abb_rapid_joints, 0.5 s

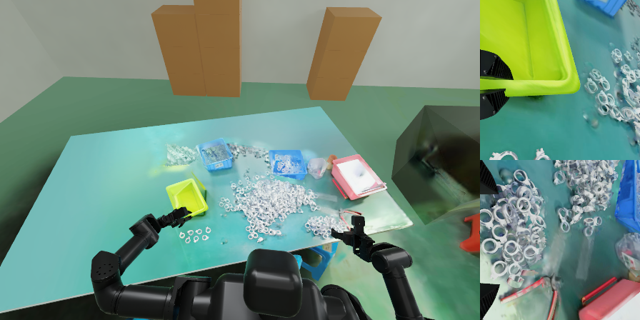R joints 28 -55 -42 -127 -82 68 -16, 406 -436 127, 67 6 -74, 9 -100 0, 94. L joints -10 93 -36 -101 39 0 -25, 461 417 72, 55 -40 -73, -81 -47 -36, 8. Camera -60 77 1196, 66 4 -75, 6 -100 0
T_ROB_R: MoveAbsJ [27.6,-55.4,-41.9,-127.1,-82.3,67.8,-15.7], vmax, fine, tool0;
T_ROB_R: g_MoveTo 94.4;
T_ROB_L: MoveAbsJ [-10.2,93.5,-35.8,-101.2,38.7,0.5,-25.1], vmax, fine, tool0;
T_ROB_L: g_MoveTo 8.1;

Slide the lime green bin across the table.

T_ROB_L: MoveAbsJ [-10.7,96.1,-36.5,-112.3,50.8,15.4,-8.0], vmax, fine, tool0;
T_ROB_L: g_MoveTo 0.0;
